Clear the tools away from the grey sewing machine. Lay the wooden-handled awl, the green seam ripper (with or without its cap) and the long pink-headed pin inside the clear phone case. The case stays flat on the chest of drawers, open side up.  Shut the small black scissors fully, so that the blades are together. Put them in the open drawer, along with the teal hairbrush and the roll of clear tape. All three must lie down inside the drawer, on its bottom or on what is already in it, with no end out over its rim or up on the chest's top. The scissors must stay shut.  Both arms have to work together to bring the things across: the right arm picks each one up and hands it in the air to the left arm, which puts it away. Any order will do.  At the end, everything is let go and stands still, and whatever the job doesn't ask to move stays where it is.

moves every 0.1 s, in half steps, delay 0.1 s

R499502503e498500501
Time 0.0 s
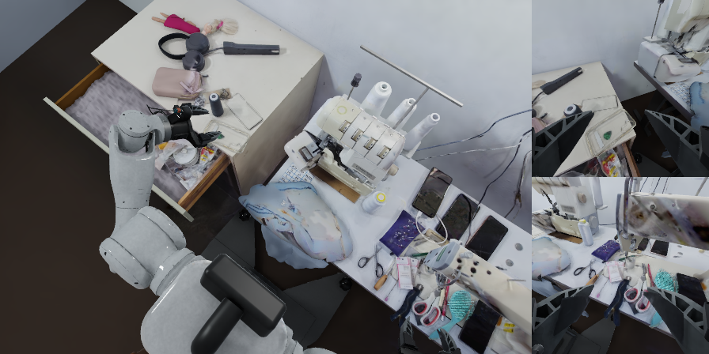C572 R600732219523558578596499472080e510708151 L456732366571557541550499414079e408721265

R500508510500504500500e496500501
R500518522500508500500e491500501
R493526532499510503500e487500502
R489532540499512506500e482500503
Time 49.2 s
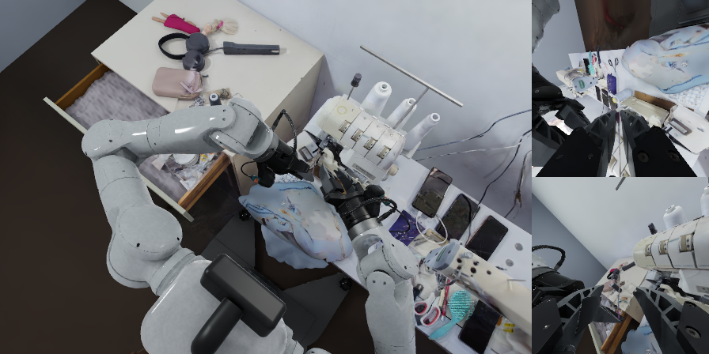C572 R535687311469528591577563507050e567706183 L527699308568569477446569548004e407679322

R565606467472518488500e488492448
R593652441460524481500e484484424
R607684409450528477500e482472410
R610696378442528472500e481460406
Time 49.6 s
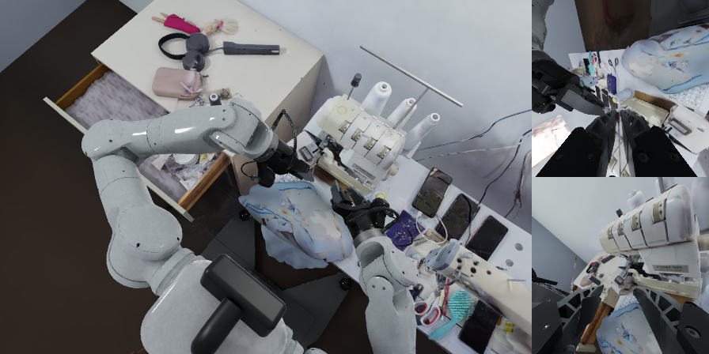C572 R552714301488552585584551480050e565702172 L527699308568569477446569548004e407679322

R603688353440522469500e483450412
R594668337440516469500e487444421
R580640338443512471500e492442435
R565606355450508474500e499446452
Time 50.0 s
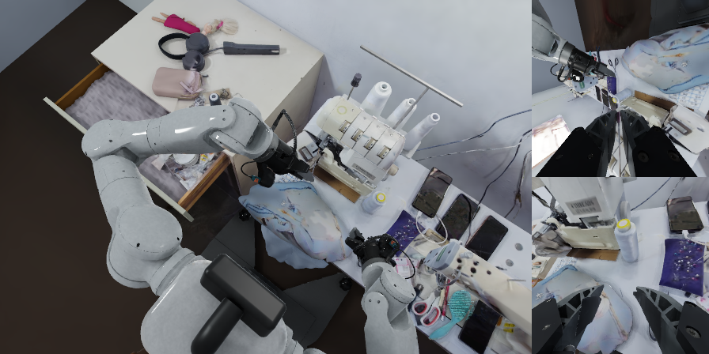C572 R571746271514581558587518455050e563693157 L527699308568569477446569548004e407679322

R547572385462502480500e502456467
R527540427476500487500e502472482
R512518468489500495500e501488494
R503506491
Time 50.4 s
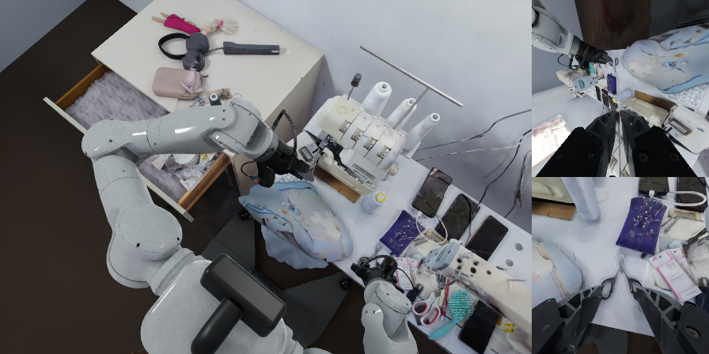C572 R577756256522588542588501452050e562687152 L527699308568569477446569548004e407679322

R503500498
R503502498
R503502498
hold
hold
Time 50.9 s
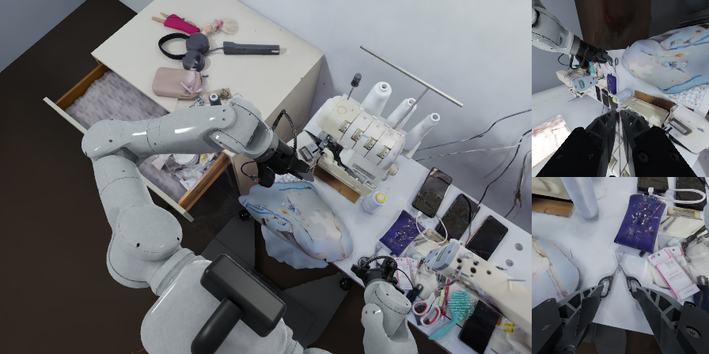C572 R578756256523588542588500452050e562687152 L527699308568569477446569548004e407679322

hold
L495496503498496501497
L488490508496494501497
L477480516492492498497
L469474522489488498497
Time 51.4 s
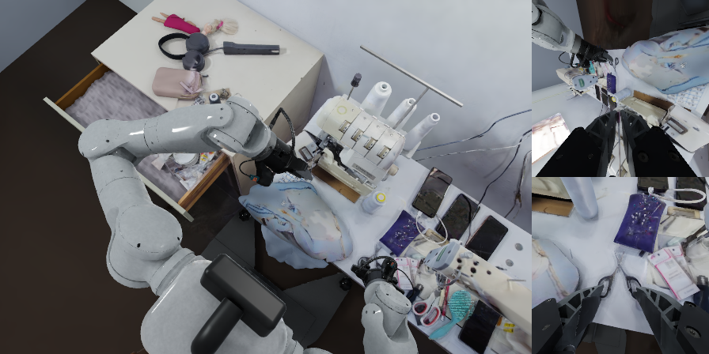C572 R578756256523588542588500452050e562687152 L525698309569569477445570545004e404677321

L454468532486482497497
L447462536482478495497
L465478527489484498498
L488496511
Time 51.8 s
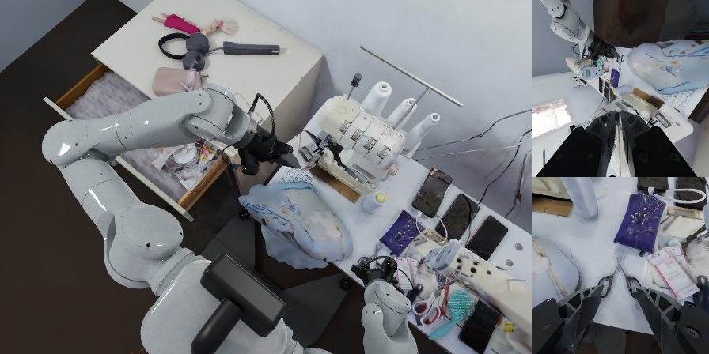C572 R578756256523588542588500452050e562687152 L516691316573565479442576530004e393667315

hold
hold
L501504512497496499497e501504502
L500520546491482504498e504510502
L496546596480462509498e507516503
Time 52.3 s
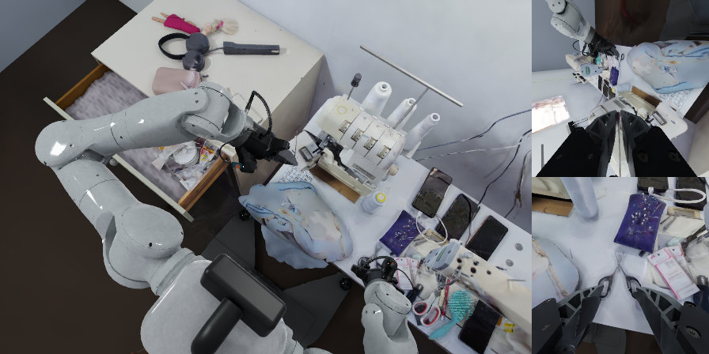C572 R578756256523588542588500452050e562687152 L516692319574565481439576524004e392667315

L483580636470446516497e508524502
L458618661462434522497e510532500
L429652664456426528497e508536497
L396680652452420533497e508538494
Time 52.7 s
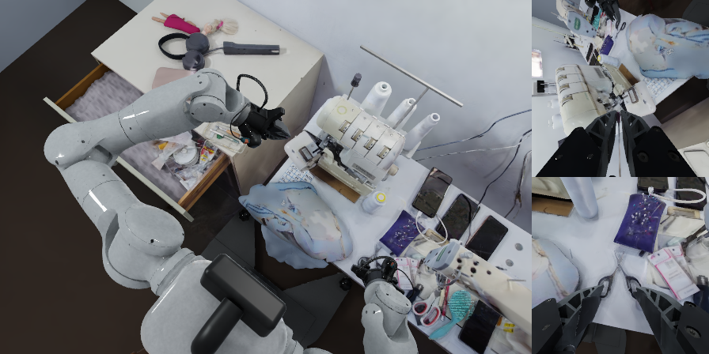C572 R578756256523588542588500452050e562687152 L509713350569573497429566476004e393672314

L368698626453420537497e506540491
L344702591452424540497e504540488
L338688554457432540497e503536486
L349660524463442535497e501530487
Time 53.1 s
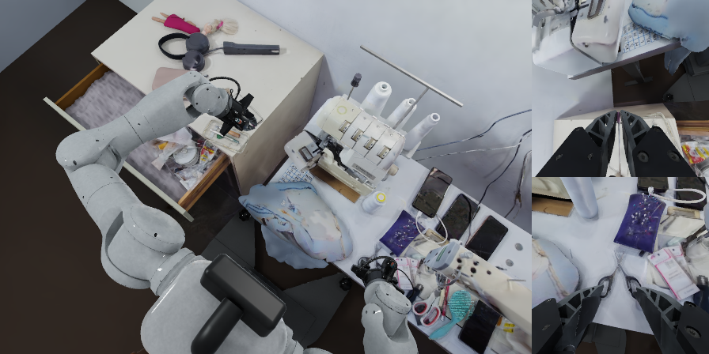C572 R578756256523588542588500452050e562687152 L484747369549587503440537429004e394678313

L379620501472456527497e499524488
L423572495483474517497e499514491
L469528497492490506497e501506497
L493506500
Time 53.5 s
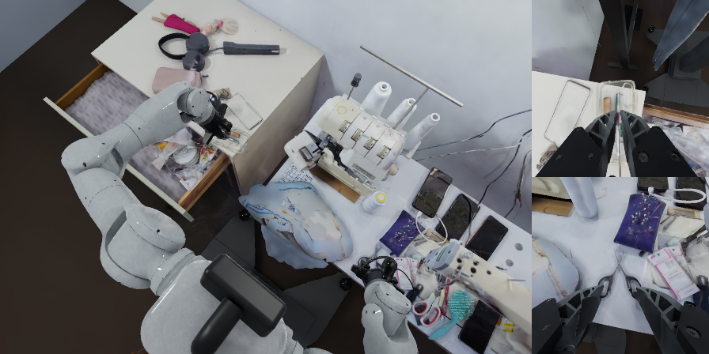C572 R578756256523588542588500452050e562687152 L463768370534594499457514411004e394682311

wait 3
R500502500 L502504499
R501506502 L500508500
R499508503e520482508 L500510500
R499508503e524478510 L500508500
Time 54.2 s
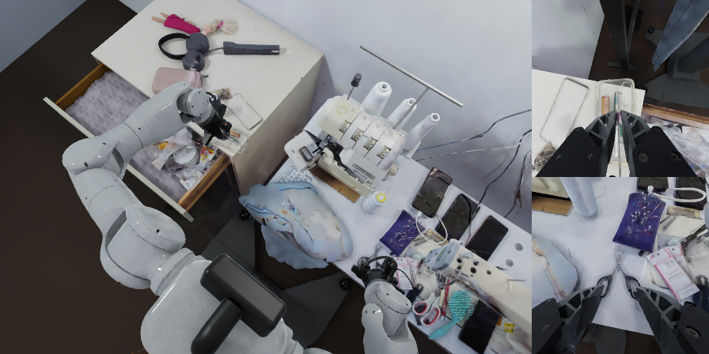C572 R578757256523588542588500452050e563686152 L463769370534594498458514410004e395683311

R501508502 L500508500
R499508503 L500508500
R501508504 L500510500
R499508506e513492508 L500510500
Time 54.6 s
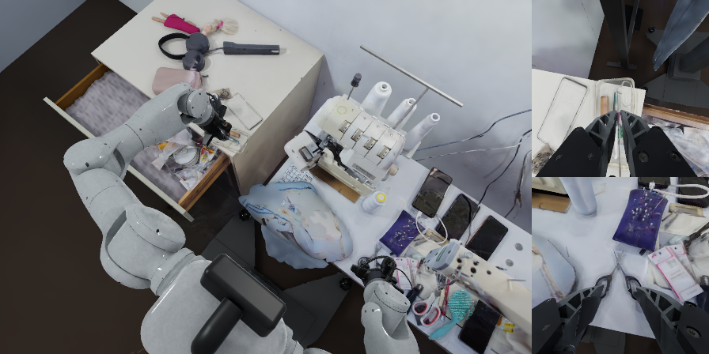C572 R578758256523588541588500452050e565684153 L463770370534594498458514410004e395684311

R498508504e513490508 L500510500
R501506502 L501508502
R501506502 L501508502
R501508504 L501508502
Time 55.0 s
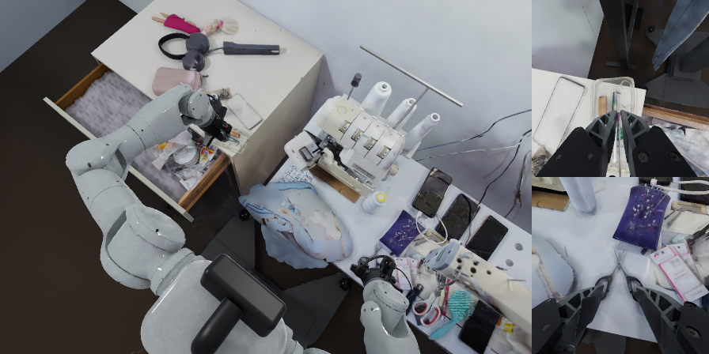C572 R579760256523588541588500452050e567683154 L463772370534594498458514410004e396685311

R501508504 L498508501
R498508504 L498508501
R498508504e506498505 L500510500
R498508504e507498507 L500510500
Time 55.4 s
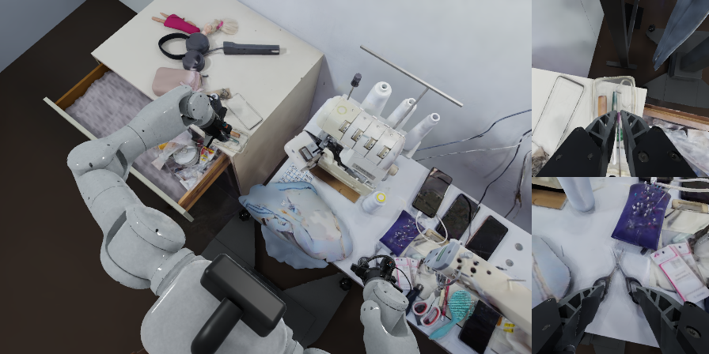C572 R579762257523588541588500452050e567684154 L463774370534594498458514410004e396686311

R499508503 L500510500
R499508503 L499508503
R499504503 L501506502
hold
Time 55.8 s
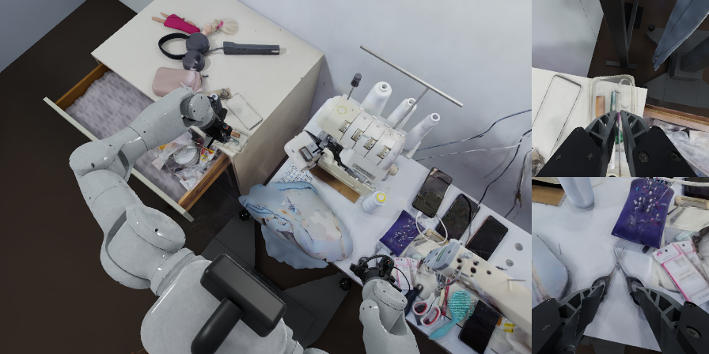C572 R579763257523588541588500452050e567684155 L463775370534594498458514410004e397686311

hold
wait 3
R498504501
R498508501
R499508498
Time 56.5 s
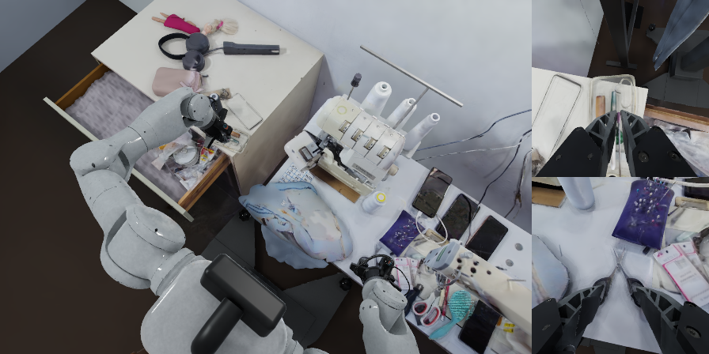C572 R579763258523588542588500452050e567685155 L463775370534594498458514410004e397687311

R500500500
R500500500500500500500
hold
hold
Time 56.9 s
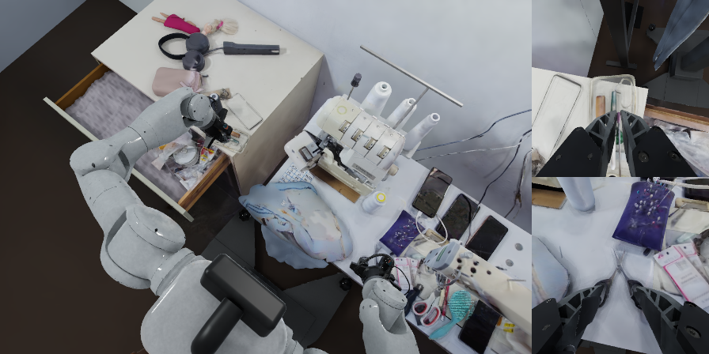C572 R579763258523588542588500452050e567685155 L463775370534594498458514410004e397687311

R499502498500500500460 L500500500500500500514
R499502498500500500460 L500500500500500500508
R499502498500500500464 L500500500500500500505
R499500498500500500483
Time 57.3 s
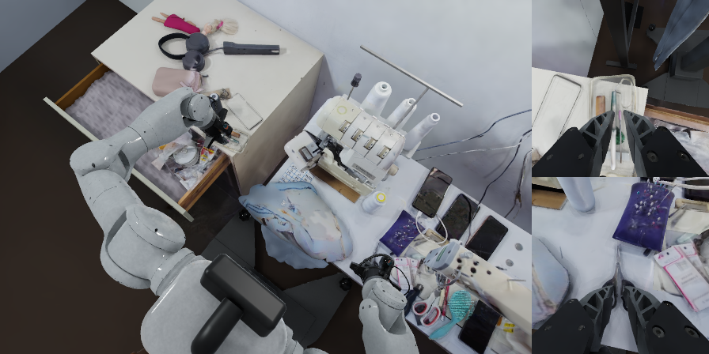C572 R579763258523587543588500452017e567685155 L463775370534594498458514410012e397687311

R499500498500500500484
R499500498500500500484
R499500498498500501484
hold
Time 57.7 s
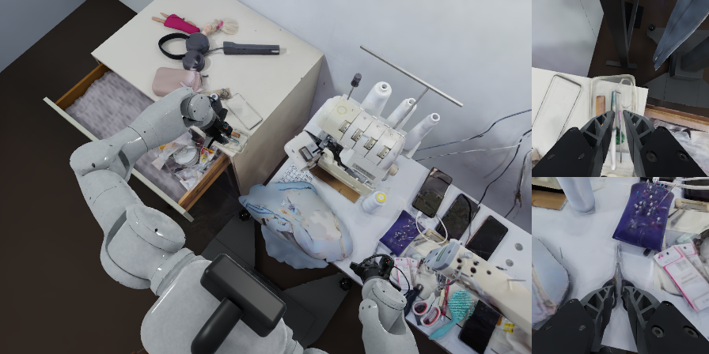C572 R579763258523587543588500452017e567685155 L463775370534594498458514410012e397687311

hold
hold
hold
R500492500 L500488500
R498482501 L500476500
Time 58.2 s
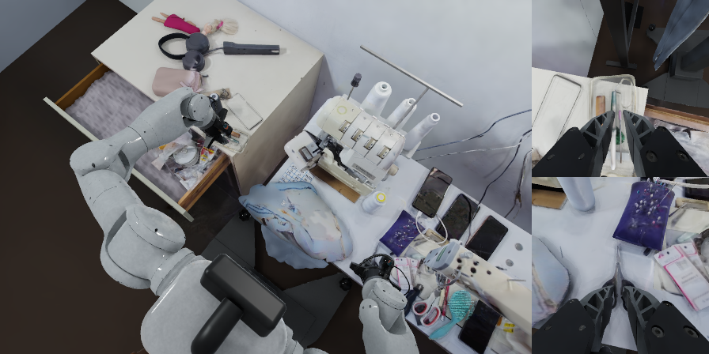C572 R579763258522588542588501452017e567684155 L463775370534594499458514410012e396686311

R492472510504498502490 L505468494494496495500
R488468518508496504490 L508466487489492491500
R480466524512496506490 L511466480481488484500
R476464529514496510490 L515462475478484479500
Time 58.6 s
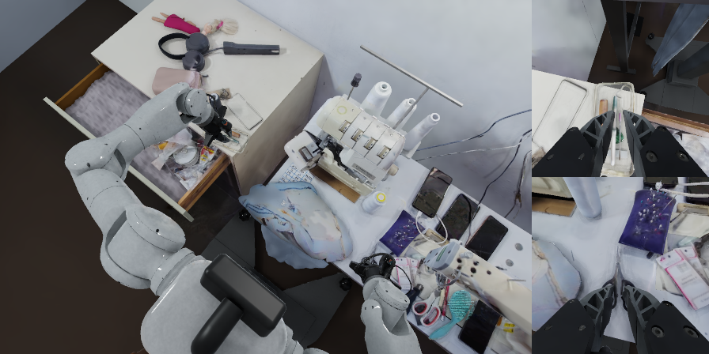C572 R577759259519587545588505453017e568683155 L465769368539592494462511408012e395684311

R471464532515496511490 L516462474475482478500
R474462533517496510490 L515462473474484479500
R468462532515496511490 L518462470474484477500
R468464532515496511490 L517462471475484478500
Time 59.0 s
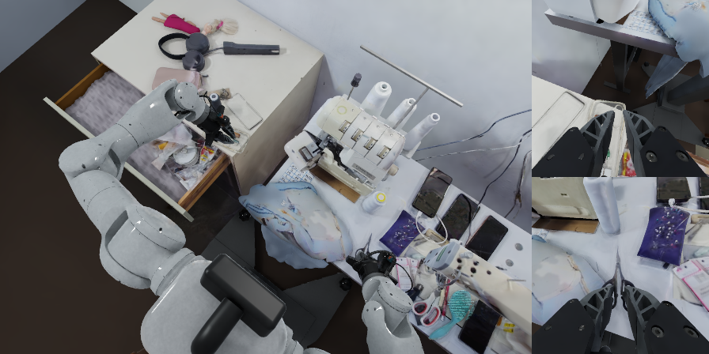C572 R570751266510583555588518457017e568681154 L470759362558580483475497403012e393683309

R465462537518496512490 L517462469474486479500
R463462535519496514490 L522460468472486478500
R461462535517494515490 L522460468472486478500
R461462535517494515490 L522462468472488478500
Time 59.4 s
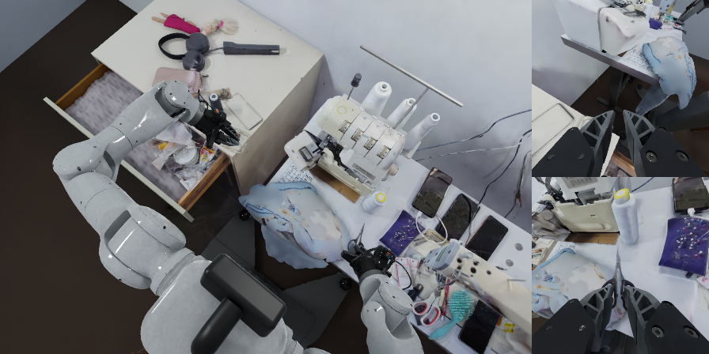C572 R562745272500577564587531463017e567682154 L475751356572565476484482403012e390682307

R460460537519496514490 L523462467472488478500
R460458537519496514490 L525462466472486478500
R457458537519494516490 L524462464471488479500
R456460538519494516490 L524462464471490479500
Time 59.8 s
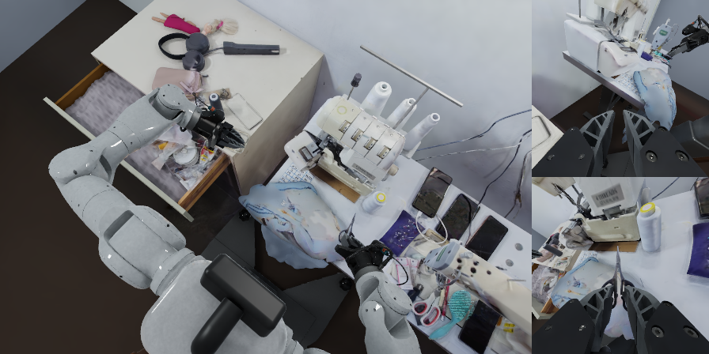C572 R554738279489568572585544471017e566685154 L480743349584547472488465407012e388683304

R457462537519496516490 L527462465472490478500
R456460535519496516490 L528460463471488476500
R456460535519494516490 L528462463470488477500
R455458536519494516490 L525462463471490479500
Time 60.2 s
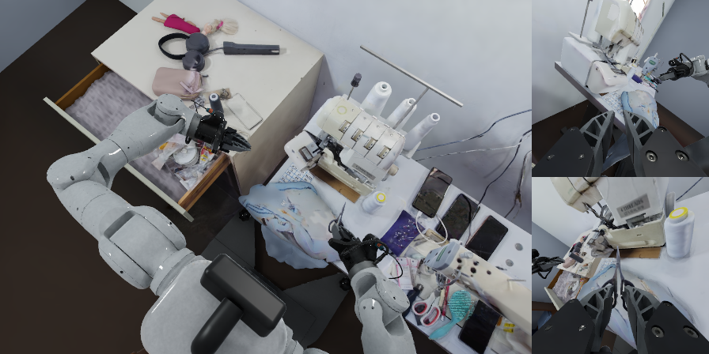C572 R545731285479557579580557480017e564690156 L486734343592526472488449415012e386685300

R456460535519494516490 L527460465472490478500
R458460534519494516490 L527460465471490476500
R460462533517494517490 L527460465470490477500
R458462534517494517490 L527460465470490477500
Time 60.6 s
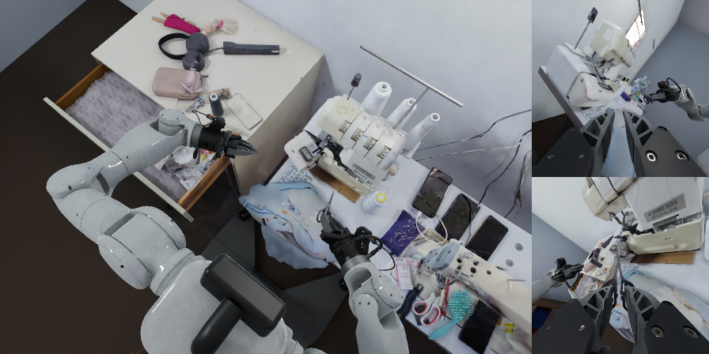C572 R536724292469544584573568491017e561697159 L492726336597505476485434426012e385689294

R458462534516494516490 L527458465470490477500
R458462534516494516490 L527460465470490477500
R458460534517492517490 L527458465470490477500
R458460534517492517490 L527458465470490477500
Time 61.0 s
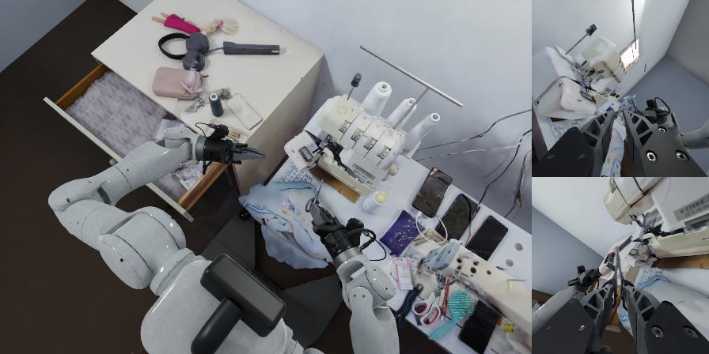C572 R527717298460531586564577502017e559704164 L497717330598484485479423440012e385695287

R458462534514492517490 L525456463471490479500
R455462534514492517490 L524456464471492479500
R457460532514490517490 L524456464470492477500
R457460532514490517490 L524458464470490477500
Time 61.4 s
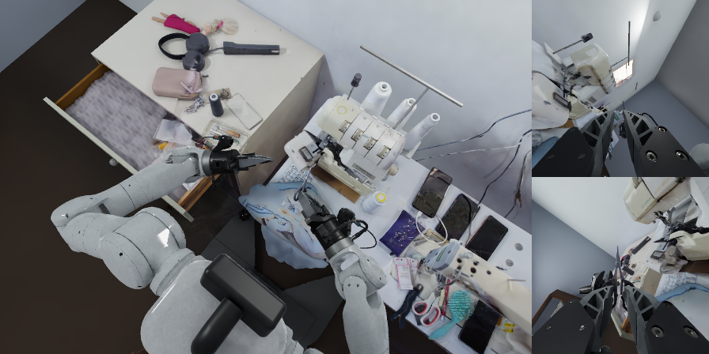C572 R519711303453519586555582512017e556709170 L502710325595470496471416453012e385699279

R460462533513492515490 L524460464468490478500
R457462532513492515490 L522458465468492478500
R465468527511492512490 L518466473476494483500
R475476520508494509490 L512474479481496486500
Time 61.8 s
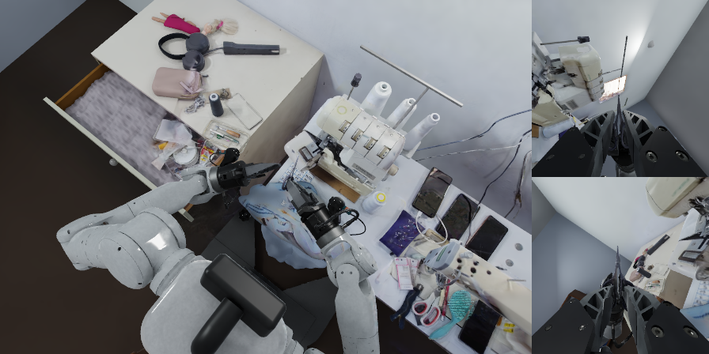C572 R509703310445505584544587523017e553715178 L507701318589456511460413471012e387704268

R488486511505498504490 L505486489490498492500
R496492505 L501496494
R501496502
R501496502
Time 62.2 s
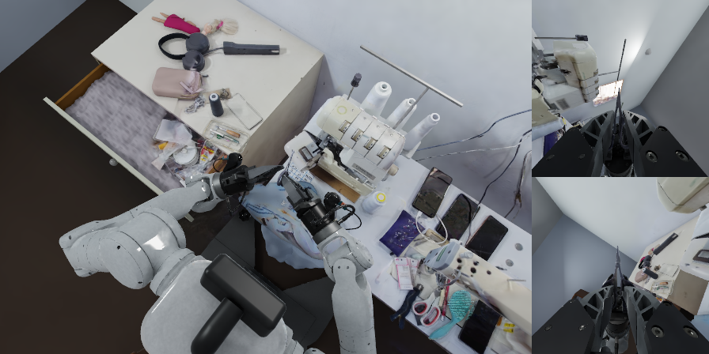C572 R508701311444503583542587525017e552717181 L508699317587453514458413474012e388706266

R501496502
R501496502
R501496502
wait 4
L511494502498500501515
L519490504498500501515
L521484502502500499509
L511488502
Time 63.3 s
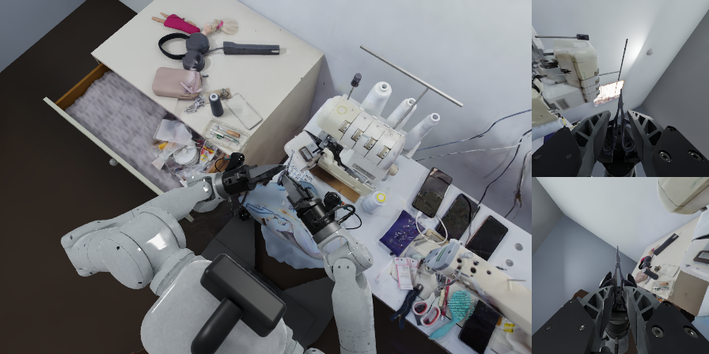C572 R508701311444503583542587525017e552717181 L510699317588454515459413475026e388706266

L510490500
L511492502
L511492502
L510492500
